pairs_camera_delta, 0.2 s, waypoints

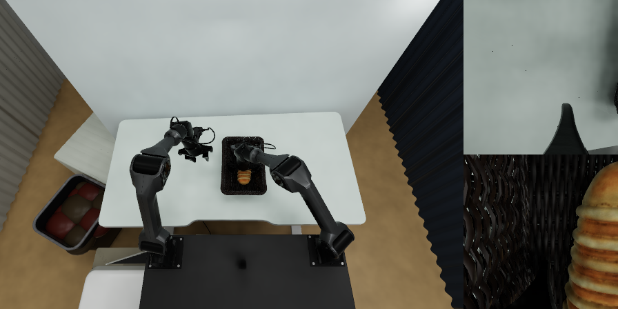R 55 78 1228, 3 43 90, 100 0 -3, 78. L -135 18 1120, 22 49 85, 98 -9 -20, 51. Camera 1144, -1 -47 -88

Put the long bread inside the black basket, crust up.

R: position x=+0 y=-3 z=-3 rotation rx=+0.1 ry=-0.1 rz=+0.1 grip=+1 | L: position x=+0 y=+0 z=+0 grip=-1
